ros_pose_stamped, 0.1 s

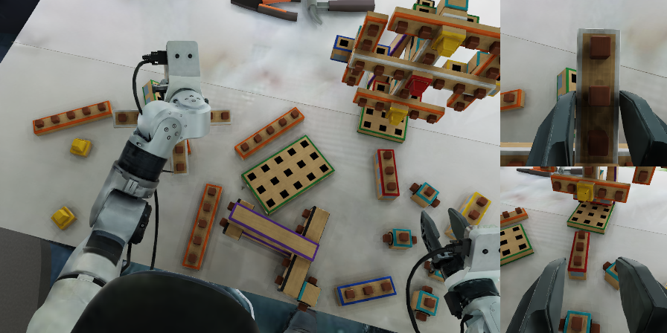R 296 -278 142, 90 29 -32, 30 -95 -1, 39. L 446 198 114, 66 48 -58, 40 -88 -27, 31. Camera 90 -33 687, 37 9 -92, 24 -97 0
right_pose: {position: {x: 0.2957, y: -0.2782, z: 0.1421}, orientation: {x: -0.803, y: -0.122, z: -0.577, w: 0.093}}
right_gripper: {position: 0.0392}
left_pose: {position: {x: 0.4460, y: 0.1978, z: 0.1139}, orientation: {x: -0.879, y: -0.129, z: -0.405, w: 0.213}}
left_gripper: {position: 0.0310}

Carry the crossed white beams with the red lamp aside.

right_pose: {position: {x: 0.2957, y: -0.2783, z: 0.1421}, orientation: {x: -0.802, y: -0.122, z: -0.577, w: 0.092}}
right_gripper: {position: 0.0391}
left_pose: {position: {x: 0.4291, y: 0.1892, z: 0.1282}, orientation: {x: -0.876, y: -0.039, z: -0.441, w: 0.191}}
left_gripper: {position: 0.0000}
